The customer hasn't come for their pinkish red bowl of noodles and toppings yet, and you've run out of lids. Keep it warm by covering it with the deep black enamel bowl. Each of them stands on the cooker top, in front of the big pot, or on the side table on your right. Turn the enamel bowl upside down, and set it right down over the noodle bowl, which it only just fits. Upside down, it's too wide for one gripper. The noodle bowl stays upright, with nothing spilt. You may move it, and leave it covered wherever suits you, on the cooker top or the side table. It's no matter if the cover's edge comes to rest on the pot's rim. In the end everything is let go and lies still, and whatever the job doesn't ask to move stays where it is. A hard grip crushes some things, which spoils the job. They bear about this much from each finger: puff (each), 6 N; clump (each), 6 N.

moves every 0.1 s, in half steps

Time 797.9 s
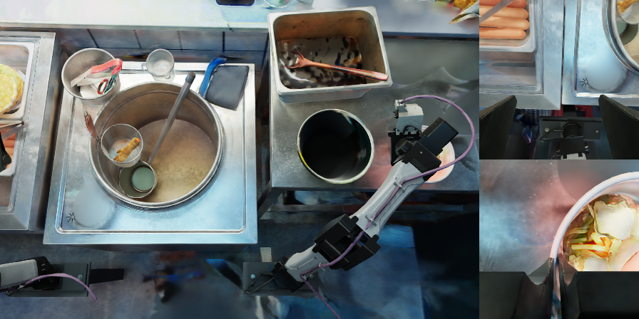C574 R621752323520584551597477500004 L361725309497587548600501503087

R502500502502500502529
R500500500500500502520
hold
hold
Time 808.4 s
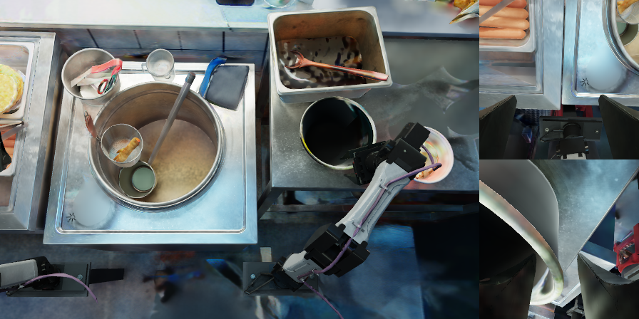C574 R584751313492596527524528407043 L361725309497587548600501503087

R500502500498500500460
R500502500498500500460
R500502500498500500478
hold
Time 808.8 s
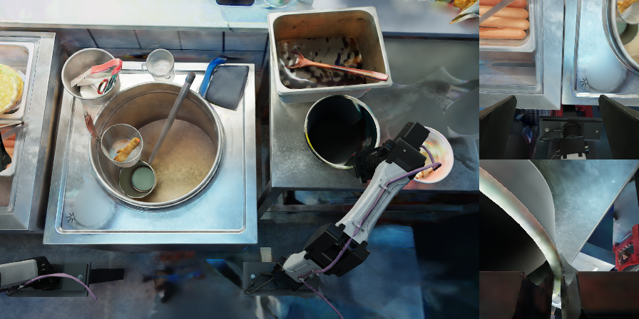C574 R584751313493596526524526407005 L361725309497587548600501503087

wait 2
R497484482502496500496
R496470462502494498496
R493446450507472486496
R489422441511450477496
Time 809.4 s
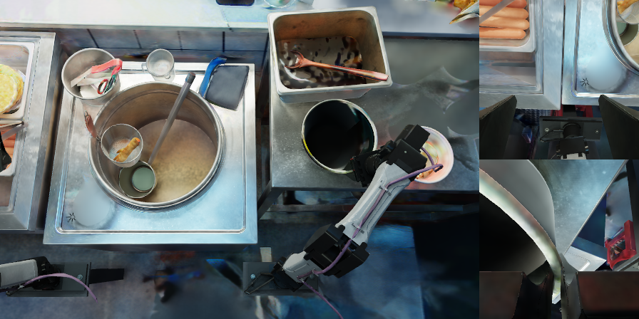C574 R583750308491597521531522408005 L361725309497587548600501503087

R494412462520428465496
R501404486529414458496
R506396504533408448496
R498392506529406444496
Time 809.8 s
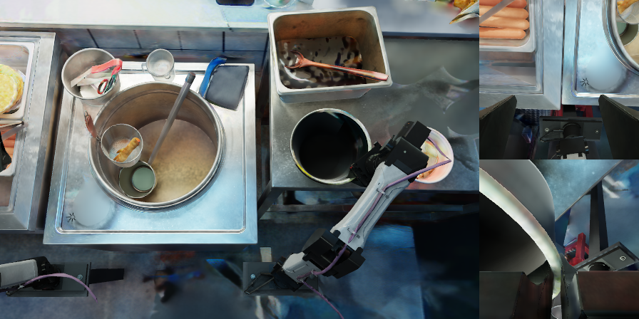C574 R583744304498598520567516428005 L361725309497587548600501503087

R498390502526406439496
R504386496524410437496
R513384491520412433496
R515384487518412433496
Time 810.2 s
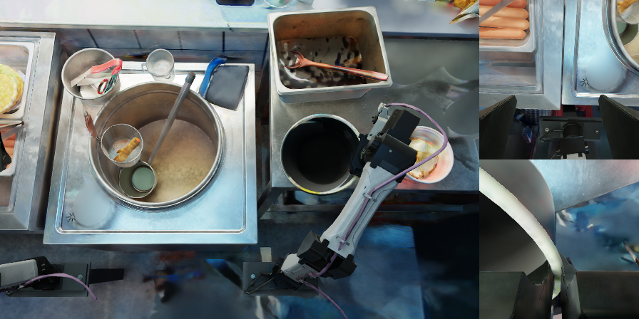C574 R584735305511596525592500462005 L361725309497587548600501503087

R519386481510414430496
R523386479504418428496
R529388476497424422496
R536388472491432417496
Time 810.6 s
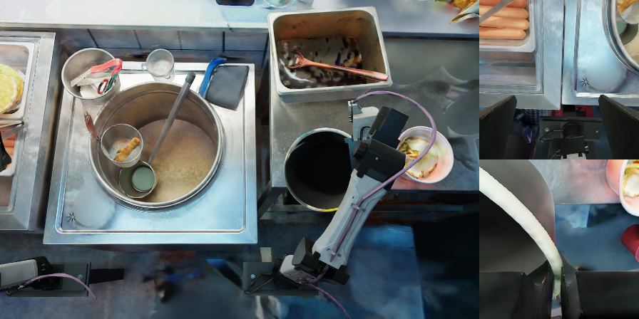C574 R586726304526592530596472505005 L361725309497587548600501503087

R546380471493442407496
R552376467494452401496
R560362459506464400496
R565350458514472405496
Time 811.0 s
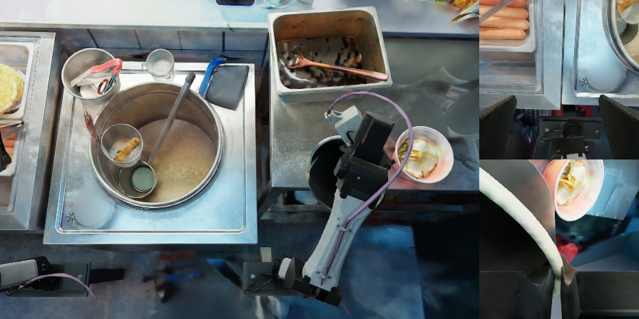C574 R593714306551575541570436531005 L361725309497587548600501503087

R570346464525478413496
R570354468529484424496
R570382472526494435496
R559404483523496443496
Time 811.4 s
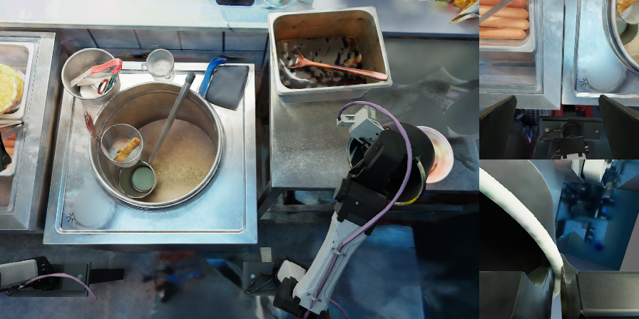C574 R607695308570539559534408521005 L361725309497587548600501503087

R550426493525498449496
R547430493527500451497
R541432486527502451497
R537430482529504454497
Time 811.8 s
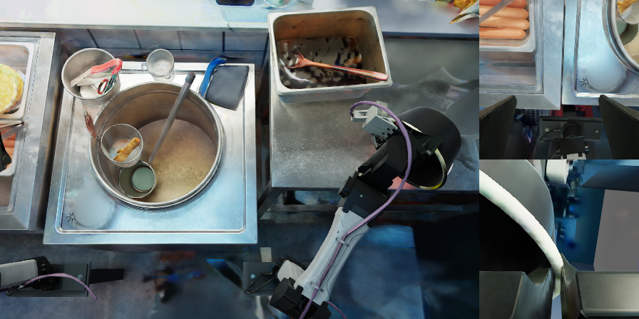C574 R618694315576516563514401509004 L361725309497587548600501503087

R533432480531504454497
R533436482531504456497
R533446486529502458497
R534460494526500459497
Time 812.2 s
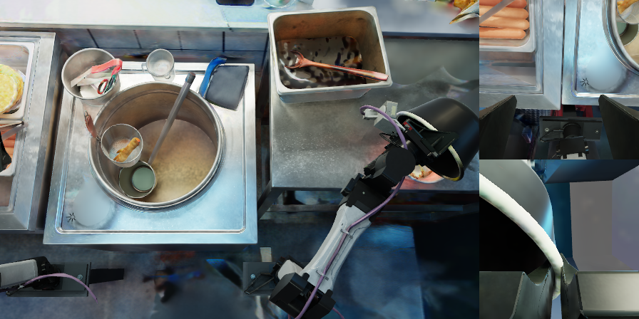C574 R625692316578490562494400493004 L361725309497587548600501503087

R536474500524500461497
R536480504522498463497
R536484506524498463497
R534482504524496461497
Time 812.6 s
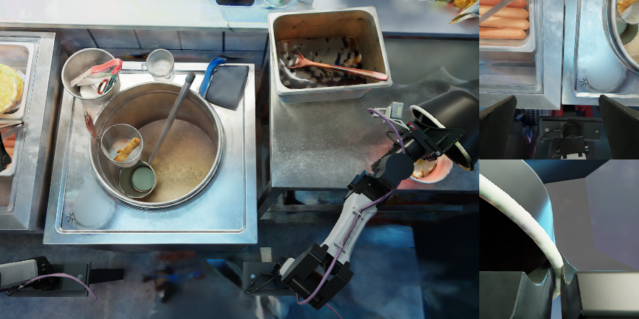C574 R634698321575471560479404480004 L361725309497587548600501503087

R532484504524496463497
R528486504522496465497
R520482499518496471497
R514476495515496475497
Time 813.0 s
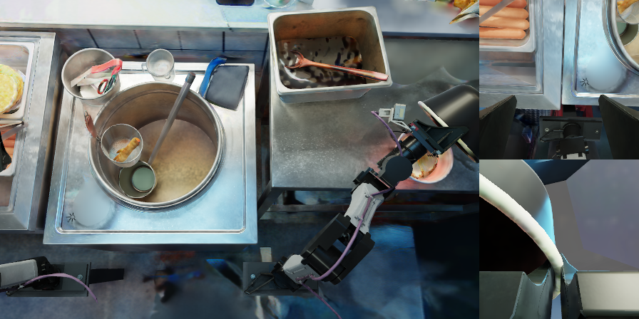C574 R641707326570460559470409473004 L361725309497587548600501503087

R501454486513496477497
R491436477515498479497
R486422473515500481497
R486418471515500481497
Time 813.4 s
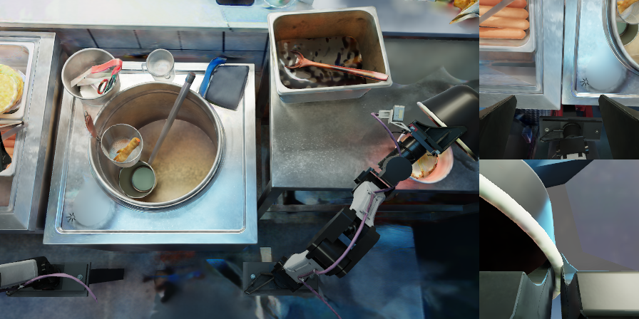C574 R642710327569459560469409473004 L361725309497587548600501503087

R486420469515500481497
R486420471515500481497
R486426473513502483497
R487436477511502487497
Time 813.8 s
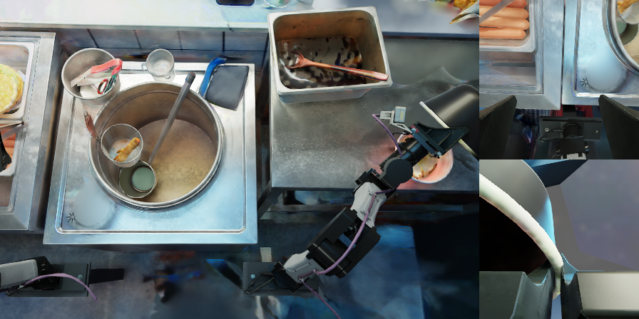C574 R642708326567456559467410471004 L361725309497587548600501503087

R487438481511502489497
R487442483511500489497
R489454487509500490497
R494474492504500494497
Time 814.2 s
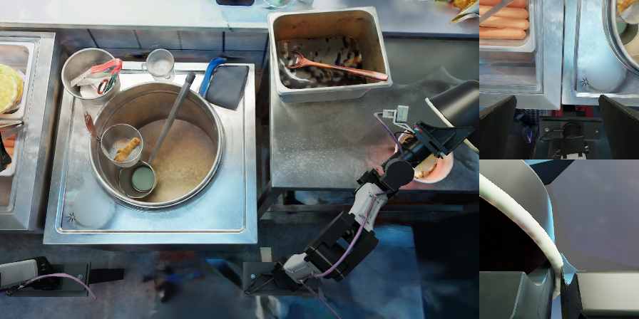C574 R641700323565449557462414466004 L361725309497587548600501503087

hold
R504512504
R506514506
R504514506
R504514506
R504514506
R504514506
R504514506
R504512504
R504512504
R504512504
R504512504
R504512504
R504532504496500504497
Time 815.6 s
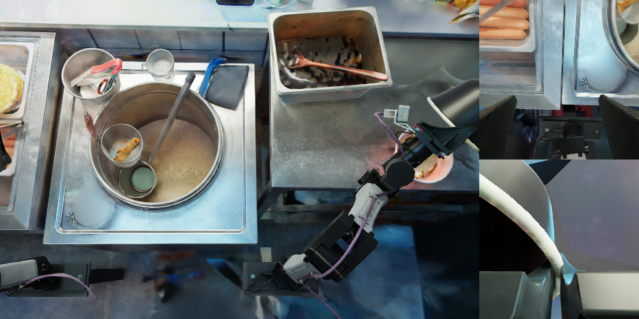C574 R640698323564448556461414466004 L361725309497587548600501503087

R506550504496500506497
R506582504494500508497
R506608502491500510497
R504624500487500513497
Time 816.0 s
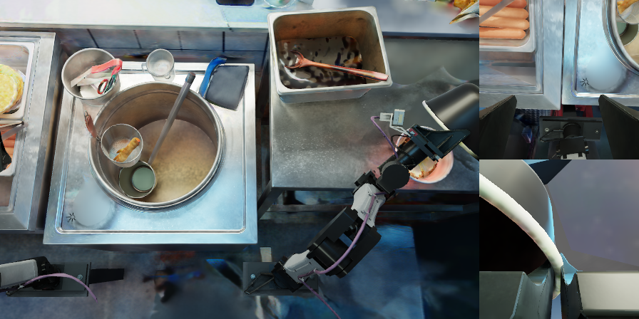C574 R641707323565449557462414466004 L361725309497587548600501503087

R500628498485500515497
R493604490487500515497
R489582485491502512497
R489556485493502510497
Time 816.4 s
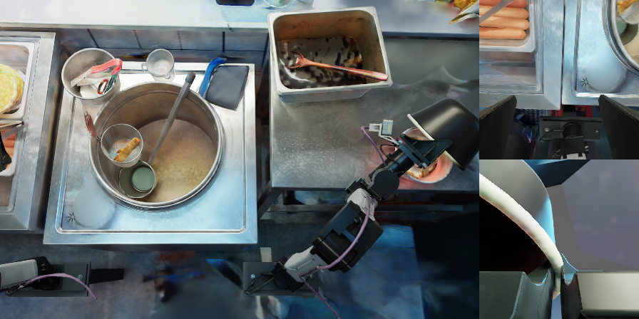C574 R640722322567457560467410472004 L361725309497587548600501503087

R489544487496502508497
R491542489496502508497
R491538489496502508497
R491536489496502508497
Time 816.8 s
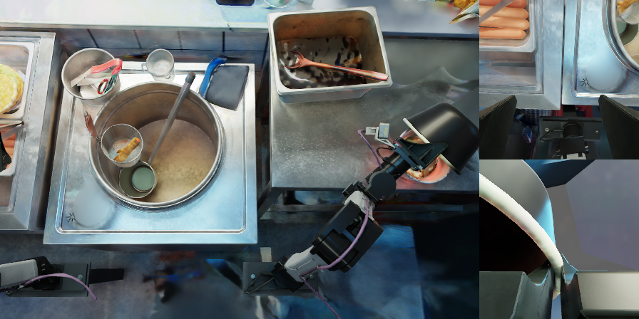C574 R639725321568459561469409474004 L361725309497587548600501503087

R491538489495502510497
R491532489498502508497
R493528490498502508497
R495528490498502508497
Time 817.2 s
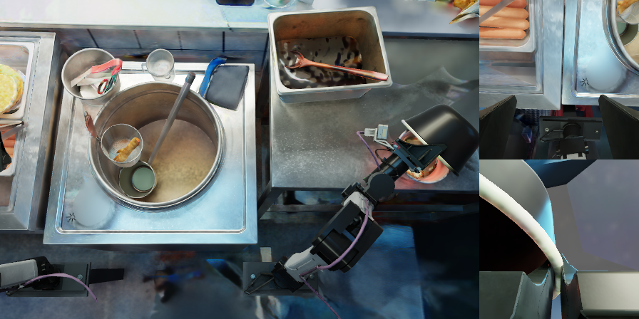C574 R639726321568460561469409474004 L361725309497587548600501503087

R494528492498502508497
R494528492496502508497
R494526492496502508497
R500500500500500500497
R500500500
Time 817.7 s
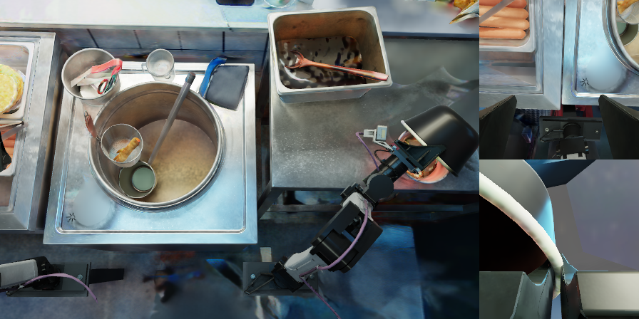C574 R638726320568459561469409474004 L361725309497587548600501503087

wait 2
R487510489500500502508
R473520476498502506500
R470528472496502508500
R471532476493500510500
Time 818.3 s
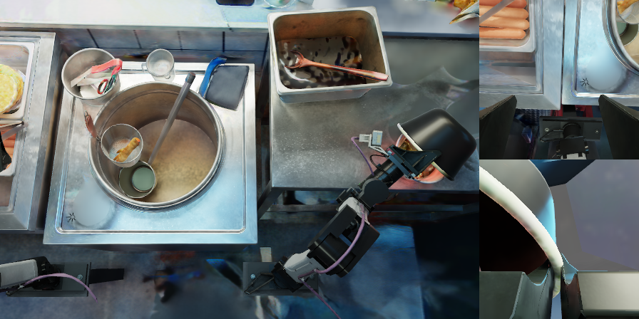C574 R635727317568460561469409474005 L361725309497587548600501503087

R475542481485500521514
R473552480476500533511
R471552480474500539515
R471552480474500539508
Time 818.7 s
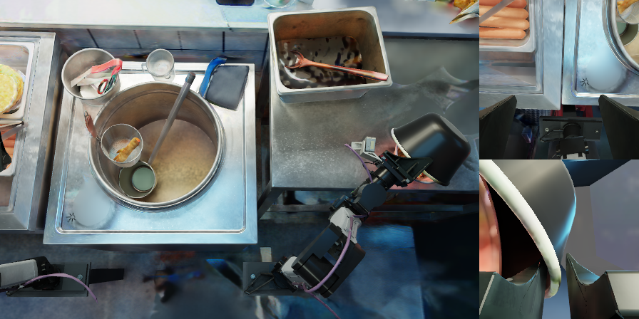C574 R631732313573477565481403487019 L361725309497587548600501503087

R467556476474502539514
R463558474474502541509
R459562474478500537509
R460560472482500531505
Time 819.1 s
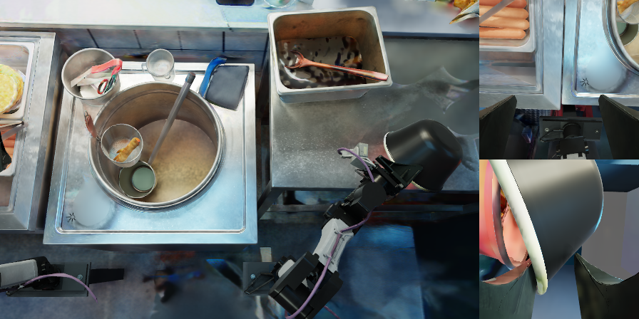C574 R624739308575505566502400504038 L361725309497587548600501503087

R471566476489502521506
R479570483493502514500
R488578491495502510509
R492582498493502510508
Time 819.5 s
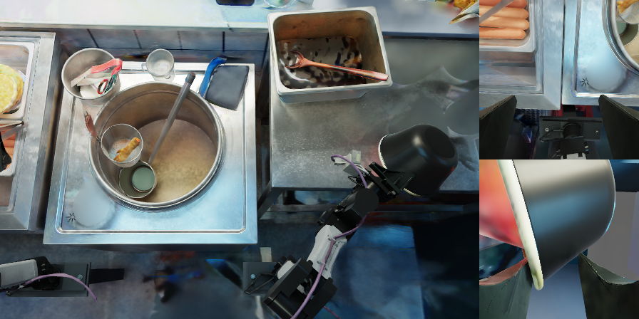C574 R621744305575507566505400505045 L361725309497587548600501503087

R498584504493502512514
R500580506491500512510
R500576506489500515515
R498568506487500515510
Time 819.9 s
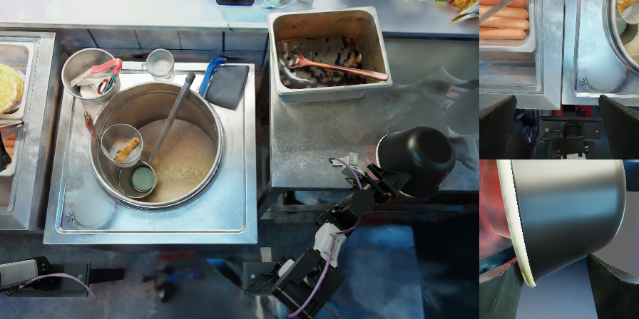C574 R621752305575509565506400506066 L361725309497587548600501503087

R496562504485500521513
R494558502481500525508
R496540502476500529508
R500498508480500527500
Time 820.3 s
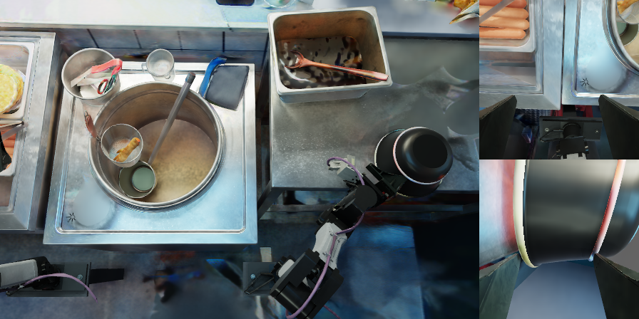C574 R620761303573529562521404520079 L361725309497587548600501503087

R492484502487500521507
R484476495495500514505
R486482497502500508500
R494486506
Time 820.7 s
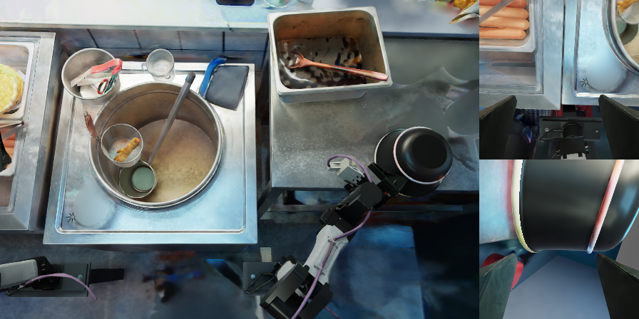C574 R619758301571537560527407525084 L361725309497587548600501503087

R497496510
R497500510
R497500510
R497500510
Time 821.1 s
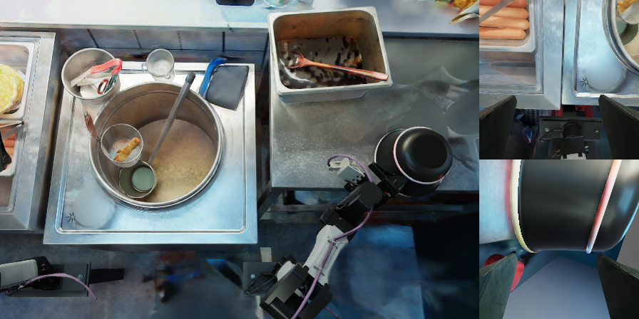C574 R618758301571537560527407525084 L361725309497587548600501503087

R499498510
R500500506
R500504504
R500508502
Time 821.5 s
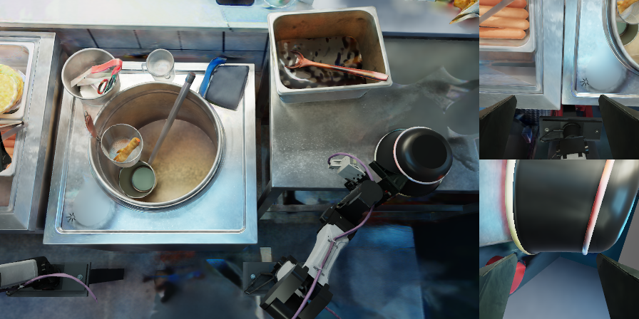C574 R618757302571537560528407523084 L361725309497587548600501503087

R500506502
R500506500
R500506500
hold
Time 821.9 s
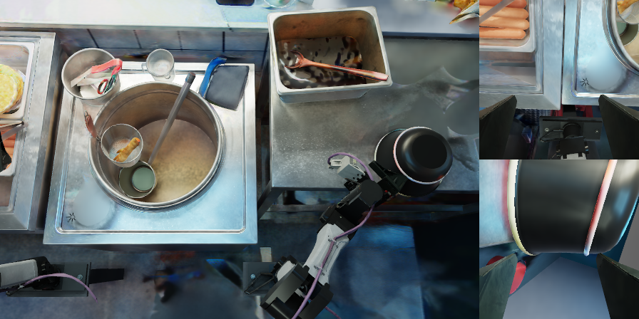C574 R618758303571537560529407524084 L361725309497587548600501503087

R485484487496500504500
R469464474494500506500
R466420470498500502500
R472384472504500498500
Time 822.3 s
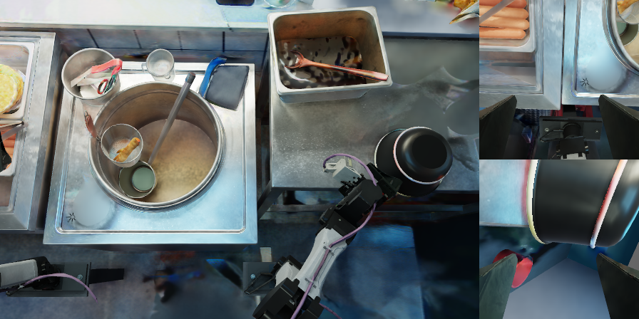C574 R613755299566548558535412532084 L361725309497587548600501503087

R485408483508502496500
R494446494508502494500
R498486496
R498498494
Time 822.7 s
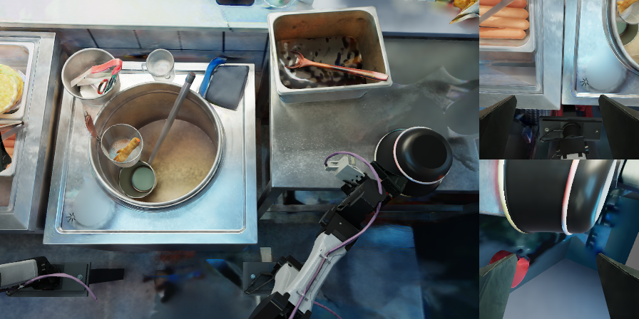C574 R612746298567545559534411529084 L361725309497587548600501503087

R498496494
R500496494
R500496494
R500496494
R500496496
hold
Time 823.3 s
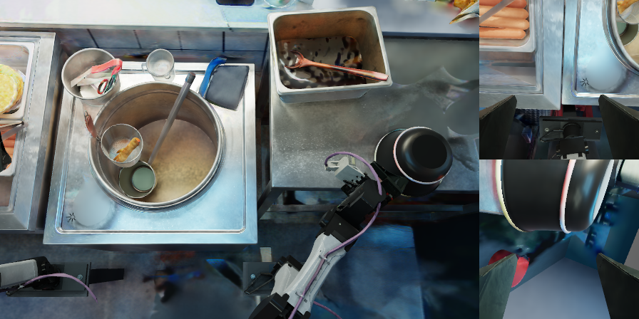C574 R612745298568544559534410529084 L361725309497587548600501503087

hold
hold
hold
hold
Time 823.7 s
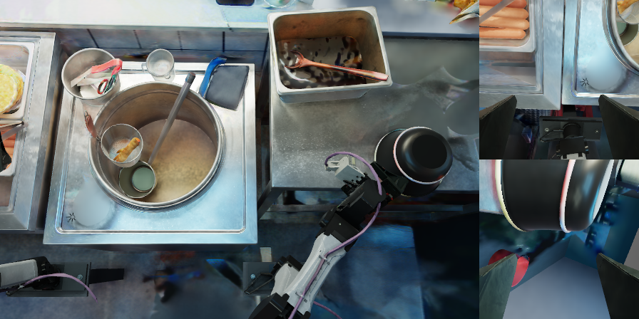C574 R612745298568544559534410529084 L361725309497587548600501503087

hold
hold
hold
hold
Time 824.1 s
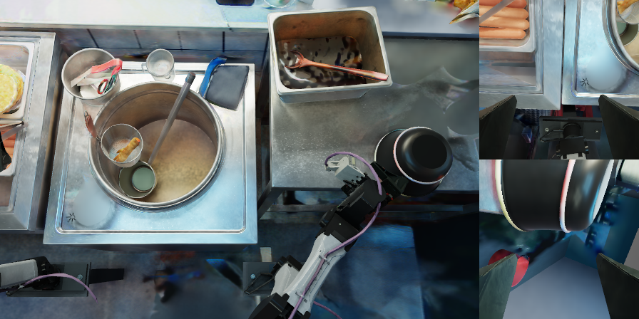C574 R612745298568544559534410529084 L361725309497587548600501503087

hold
hold
hold
hold
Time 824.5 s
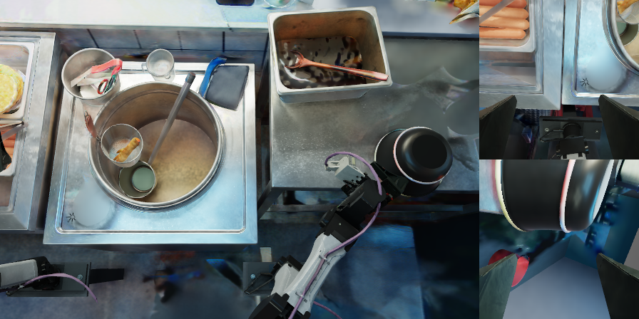C574 R612745298568544559534410529084 L361725309497587548600501503087

done
